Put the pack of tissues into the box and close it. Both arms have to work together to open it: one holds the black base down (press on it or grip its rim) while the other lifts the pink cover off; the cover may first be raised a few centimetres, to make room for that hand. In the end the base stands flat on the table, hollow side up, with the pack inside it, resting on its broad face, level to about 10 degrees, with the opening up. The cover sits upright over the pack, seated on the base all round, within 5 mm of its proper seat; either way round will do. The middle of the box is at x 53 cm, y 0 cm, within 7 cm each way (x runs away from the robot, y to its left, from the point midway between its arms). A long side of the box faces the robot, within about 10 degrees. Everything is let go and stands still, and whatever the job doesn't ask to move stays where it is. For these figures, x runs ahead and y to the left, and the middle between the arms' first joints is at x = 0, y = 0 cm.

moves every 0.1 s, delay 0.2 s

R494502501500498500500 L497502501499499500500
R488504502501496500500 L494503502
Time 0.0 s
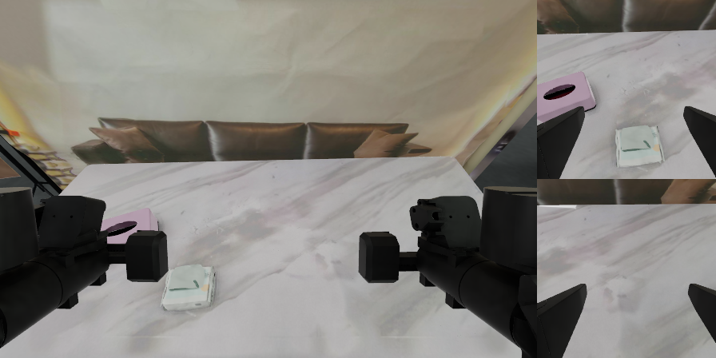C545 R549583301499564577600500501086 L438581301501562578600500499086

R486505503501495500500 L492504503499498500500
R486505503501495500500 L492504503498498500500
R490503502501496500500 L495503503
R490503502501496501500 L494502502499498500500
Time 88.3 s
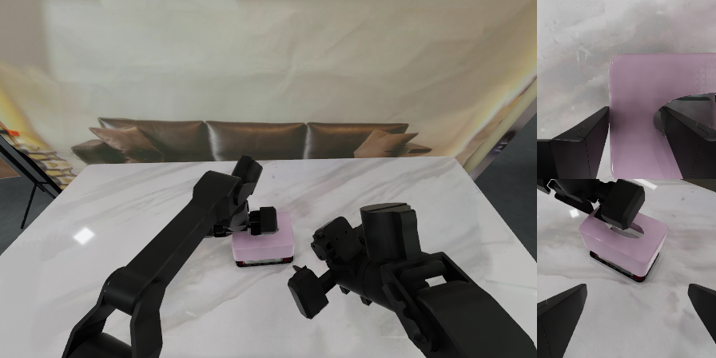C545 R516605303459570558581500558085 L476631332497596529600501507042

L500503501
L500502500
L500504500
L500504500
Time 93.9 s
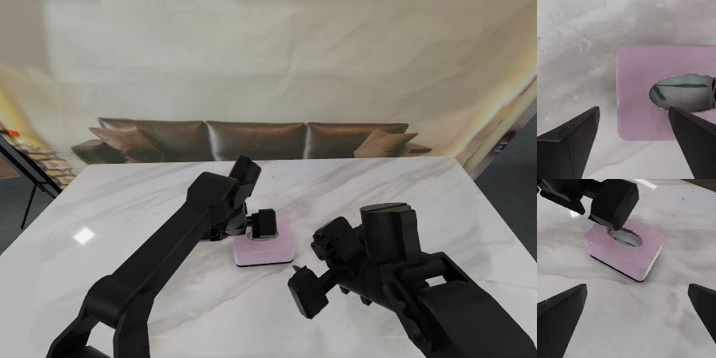C545 R516605303459570558581500558085 L475624327498596529600500508060

L499496498
L501500500
hold
hold
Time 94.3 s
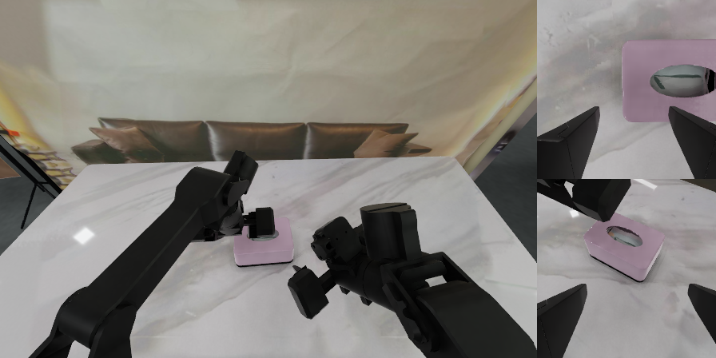C545 R516605303459570558581500558085 L475621325498596529600500508060

hold
hold
hold
hold
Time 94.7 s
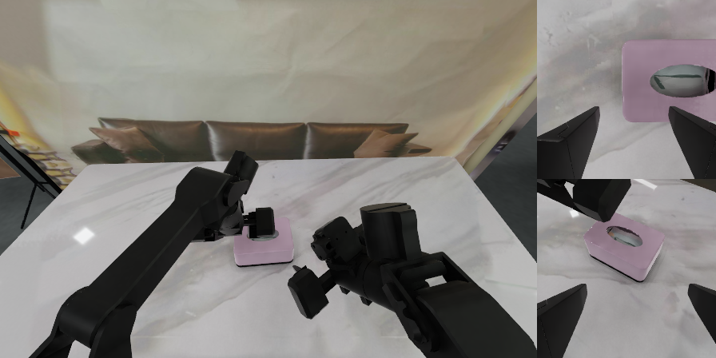C545 R516605303459570558581500558085 L475622325498596529600500508060

hold
hold
hold
hold
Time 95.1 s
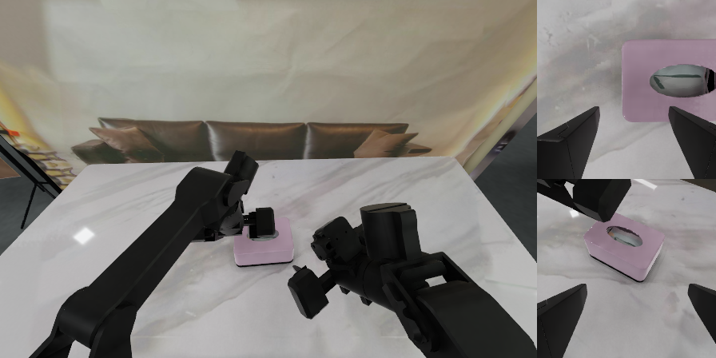C545 R516605303459570558581500558085 L475621325498596529600500507060

hold
hold
hold
hold
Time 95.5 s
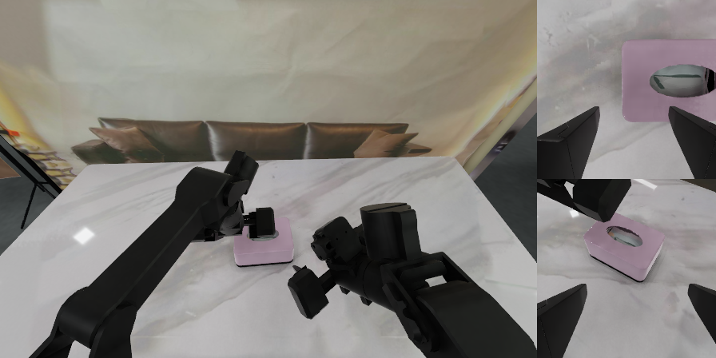C545 R516605303459570558581500558085 L475621325498596529600500507060

done
